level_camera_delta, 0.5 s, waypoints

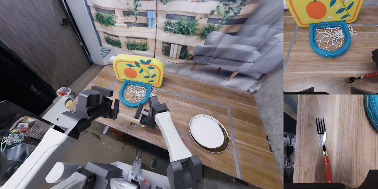R 64 682 247, -33 94 13, 30 -2 95, 49. L -165 511 263, 28 65 70, 94 -2 -35, 74. Camera 750, 0 81 59, 100 0 0

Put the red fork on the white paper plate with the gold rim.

R494519497495497500499 L500500500
